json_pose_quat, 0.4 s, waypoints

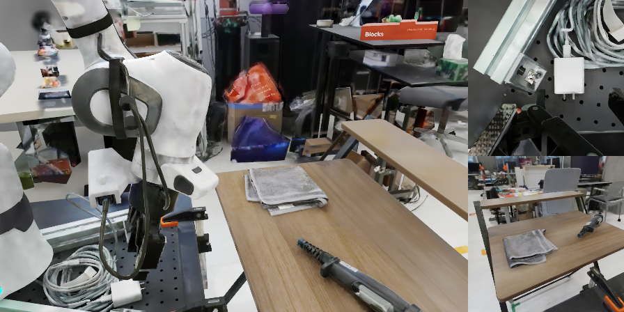R 230 -52 71, -32 -7 -95, -22 98 0, 68. Camera 328 -527 497, 13 89 -44, 99 -14 0
{"arm": {"position": [0.230, -0.052, 0.071], "rotation": [0.163, 0.110, -0.980, 0.018], "gripper": 0.068}}

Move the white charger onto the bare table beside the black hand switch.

{"arm": {"position": [0.217, -0.056, 0.015], "rotation": [0.163, 0.109, -0.980, 0.018]}}
